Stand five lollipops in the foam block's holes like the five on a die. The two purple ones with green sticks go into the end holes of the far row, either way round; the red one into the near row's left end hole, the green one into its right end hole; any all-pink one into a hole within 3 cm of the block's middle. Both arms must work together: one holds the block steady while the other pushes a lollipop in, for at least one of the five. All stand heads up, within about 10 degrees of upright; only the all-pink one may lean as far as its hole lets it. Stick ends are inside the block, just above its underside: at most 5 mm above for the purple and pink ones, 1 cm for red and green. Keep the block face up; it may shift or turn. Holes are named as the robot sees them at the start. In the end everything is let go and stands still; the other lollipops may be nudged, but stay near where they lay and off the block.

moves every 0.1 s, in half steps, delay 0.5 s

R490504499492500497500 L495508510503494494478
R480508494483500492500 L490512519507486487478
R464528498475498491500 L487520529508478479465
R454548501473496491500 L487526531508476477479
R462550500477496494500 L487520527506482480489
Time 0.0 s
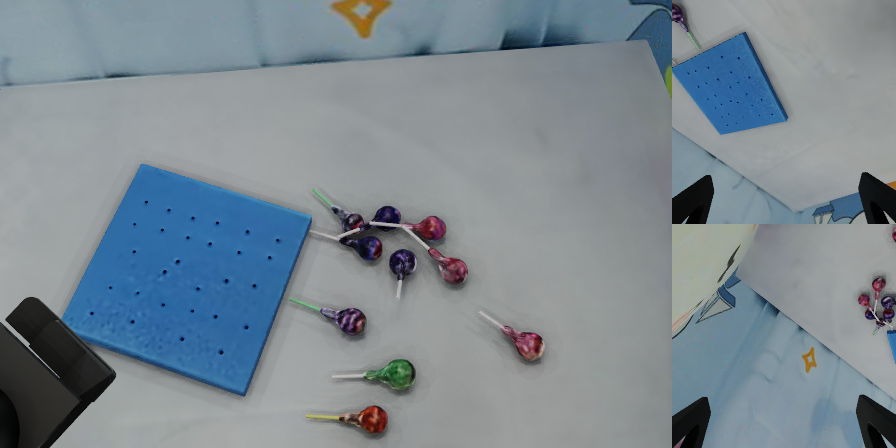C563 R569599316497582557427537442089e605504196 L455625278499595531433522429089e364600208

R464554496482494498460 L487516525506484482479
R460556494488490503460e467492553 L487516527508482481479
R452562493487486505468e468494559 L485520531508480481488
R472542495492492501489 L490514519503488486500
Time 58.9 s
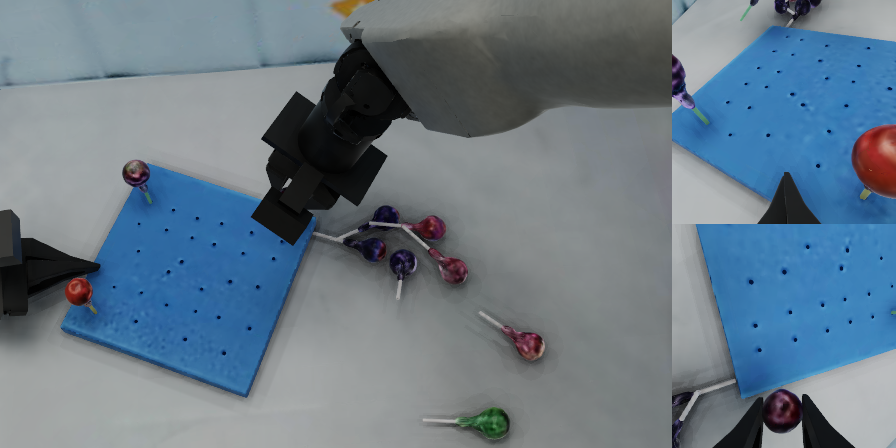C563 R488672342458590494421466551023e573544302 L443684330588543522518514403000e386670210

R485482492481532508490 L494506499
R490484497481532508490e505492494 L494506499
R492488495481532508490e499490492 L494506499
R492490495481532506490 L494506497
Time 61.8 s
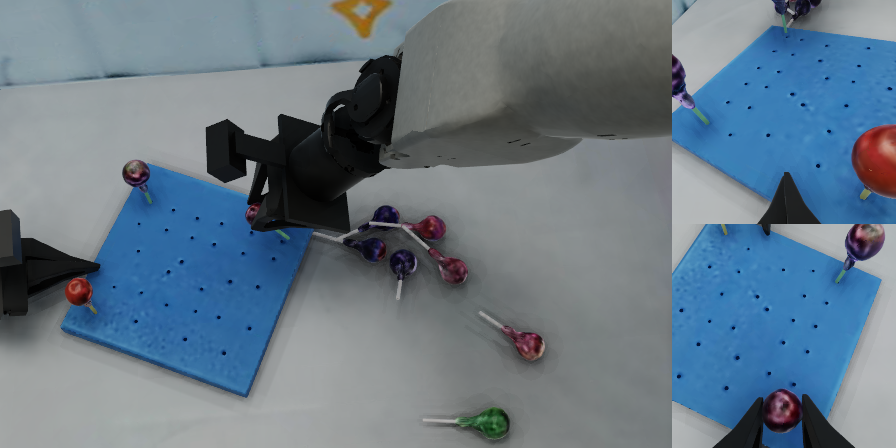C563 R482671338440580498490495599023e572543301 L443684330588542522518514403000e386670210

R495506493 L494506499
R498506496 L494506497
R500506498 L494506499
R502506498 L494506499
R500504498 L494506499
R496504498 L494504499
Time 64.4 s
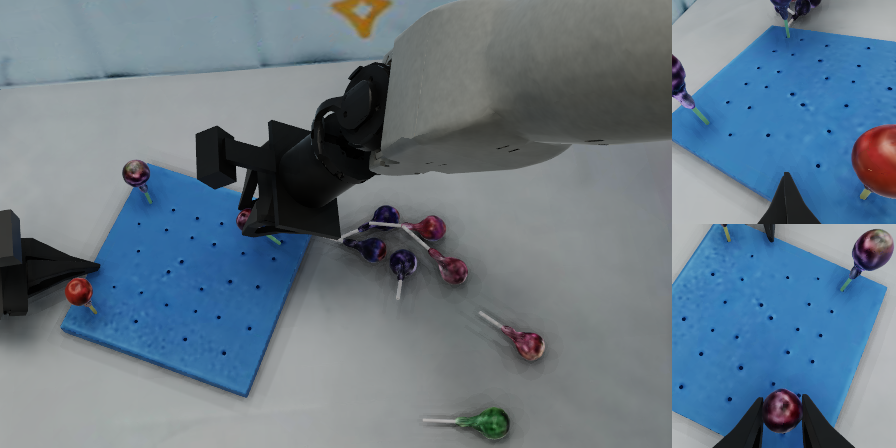C563 R480672337439579498490495599023e571544301 L443684330588543522518514403000e386670210

L494506499
L494506497
R506500501 L494506497
R506498501 L494506499
R508498501 L494506499
R508498501 L494506499
R504500498 L494506499
L494506499
L494506499
L494504499
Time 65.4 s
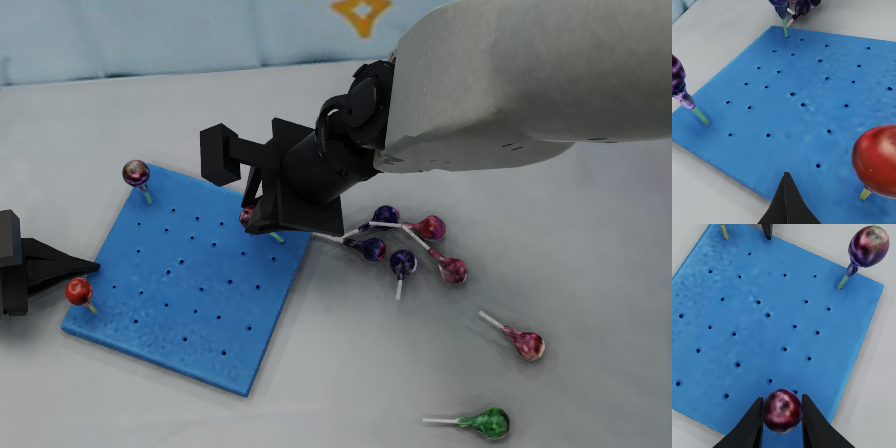C563 R481672337439579498490495599023e571544301 L443684330588542522518514403000e386670210

L494506499
L494506499
L494506499
L494506499
L494506497
R498502498 L494506499
R496502496 L494506499
R494500495 L494506499
R494500497 L494506499
R496500498 L494506499
R496498498 L494506497
R496498500 L494506497
R496500498 L494506499
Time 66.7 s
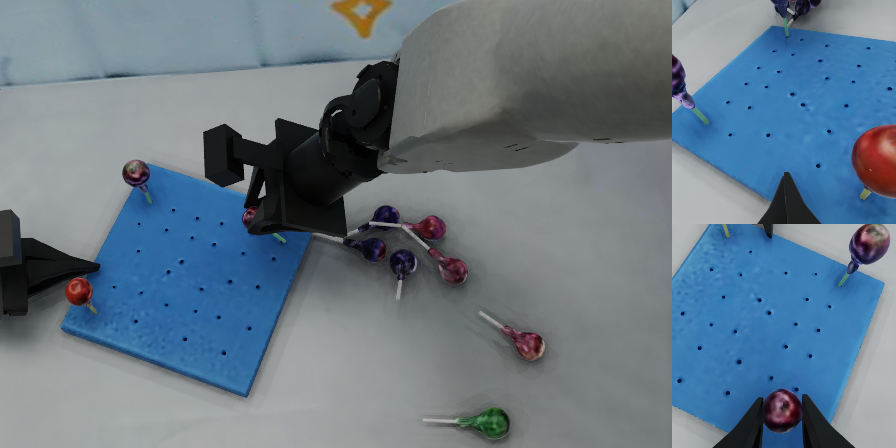C563 R482672337439579498490495599023e572544301 L443684330588543522518514403000e386670210

L494506499
L494506497
L494506499
R496500498 L494506499
R496500498 L494506499
R494500497 L496506500
R494500497 L494506499
R494500497 L494504499
R496498500 L494506497
L494506499
L494506499
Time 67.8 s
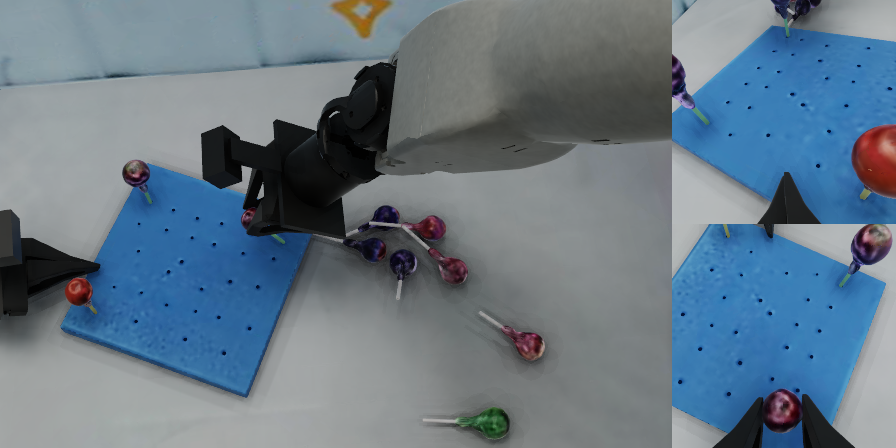C563 R481672337440580498490495599023e571544301 L443684330588543522518514403000e386670210

L494506499
L494506499
L494506499
L494506499
R498504500 L494506499
R496508500 L494506499
R500506500497500506490 L494506499
R502504498497500512490 L494504499
R506502499496500518490 L496506500
R510502499496500522490e525516513 L496506500
R512502499494500523490e523516512 L496506498
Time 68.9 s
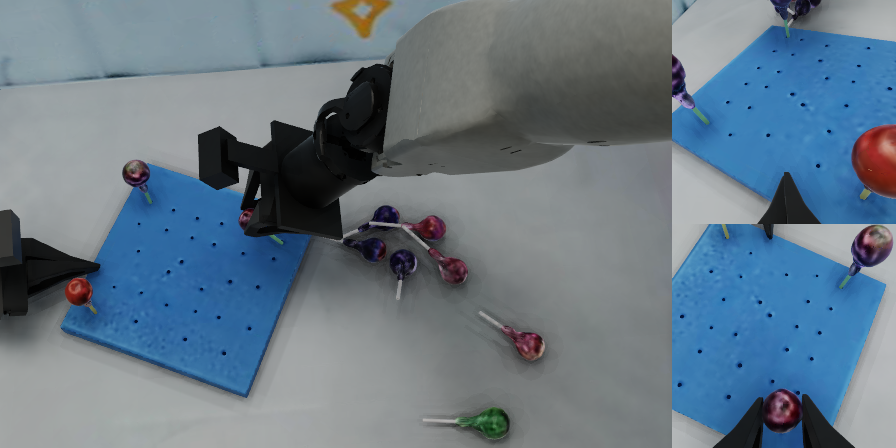C563 R481673337440580498491495599023e572544302 L443684330588543522518514403000e386670210

R512502499494500523490 L496506500
R512500501496500524490 L496506500
R512502501496502524490e521520512 L496506498
R514502501494502521490e509518511 L496506498
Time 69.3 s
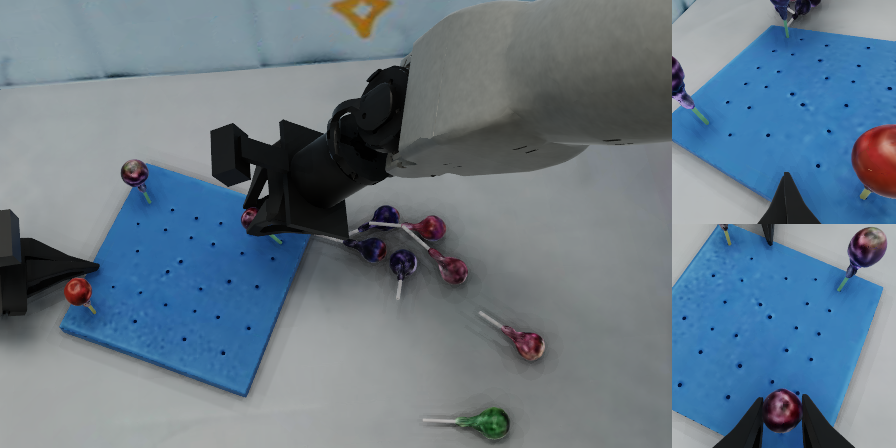C563 R482672337432573496491496599023e576547304 L443684330588543522518514403000e386670210

R512504499494500520490 L496506500
R510510499497500514490 L496506500
R506514499497500510490e489512507 L496506500
R504512498e478500502 L496506500
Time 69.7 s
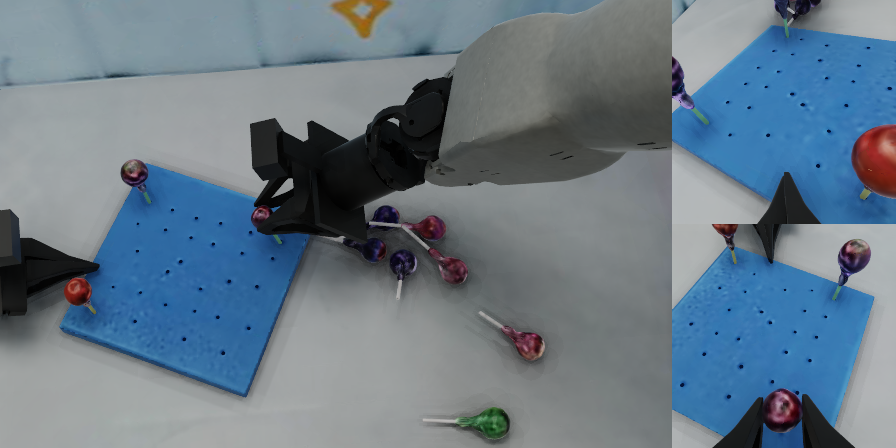C563 R484672338420560495492498600023e581551306 L443684330588543522518514403000e386670210

R499508494 L496506500
R500502496 L496506500
L496506500
L496504500
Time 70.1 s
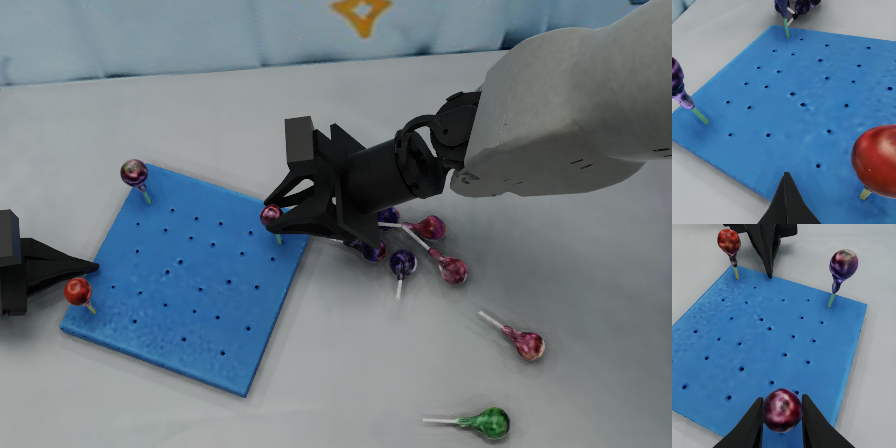C563 R486673338414551494493500600023e583554308 L443684330588543522517514403000e386670210

L496506500
L496506500
L496506500
R502502500500500498518 L496506500
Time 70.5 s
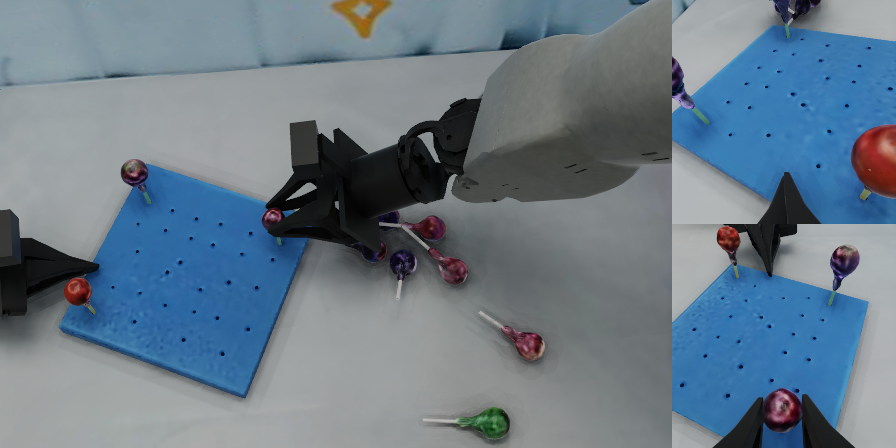C563 R486674338414551494493500600023e581554308 L443684330588543522517514403000e386670210

R500502500500500498518 L496506500
R500500500502500500514 L496506500
L496506500
L496506500
L496506500
L496506500
L496506500
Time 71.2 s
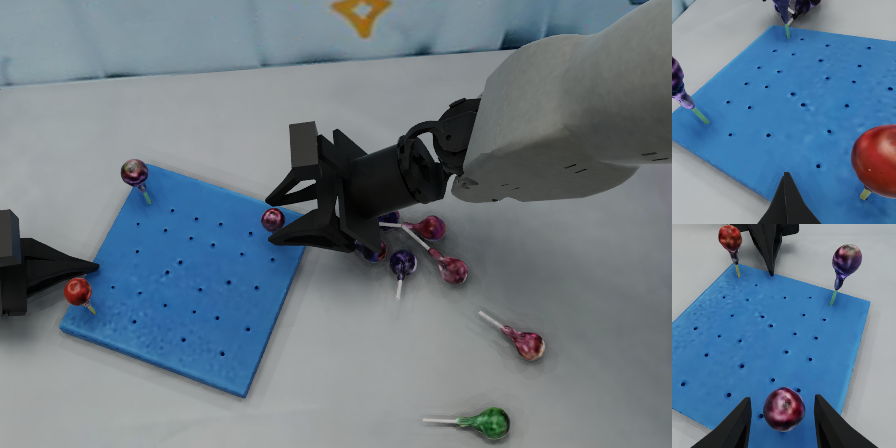C563 R486674337415552493492500600039e580554308 L443684330588543522517514403000e386670210

L496506500
L496506500
L496506500
L496506500
